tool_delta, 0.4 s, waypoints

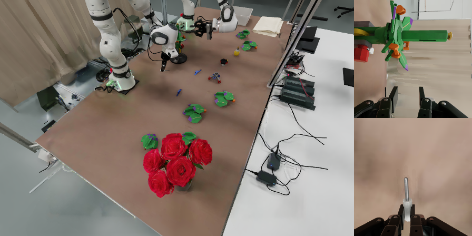R -142 820 1107, -29 96 2, -5 1 -100, 14. L 100 638 1394, -96 15 24, -15 -99 1, 36. Camera 866, -2 80 60, 100 3 0

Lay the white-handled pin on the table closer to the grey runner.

R543498474531498583487 L500500500500500500499
